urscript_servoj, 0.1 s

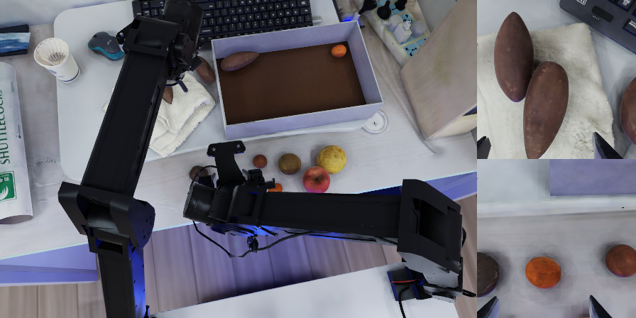R joints 66 119 85 -36 39 62, 283 68 66, 64 -3 -77, -5 -100 0, 59. L joints -22 125 127 -73 -23 -52, 482 170 166, 38 23 -90, 53 -85 1, 70. Camera 73 93 821, 31 -6 -95, -18 -98 1
servoj([1.1480, 2.0724, 1.4853, -0.6360, 0.6818, 1.0750]) # right
rq_move(82) # right
servoj([-0.3809, 2.1802, 2.2240, -1.2712, -0.4001, -0.9002]) # left
rq_move(52) # left

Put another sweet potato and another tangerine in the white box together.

servoj([1.1429, 2.0905, 1.4749, -0.5910, 0.6810, 1.0581]) # right
rq_move(79) # right
servoj([-0.3793, 2.1777, 2.2215, -1.2728, -0.4027, -0.8980]) # left
rq_move(49) # left
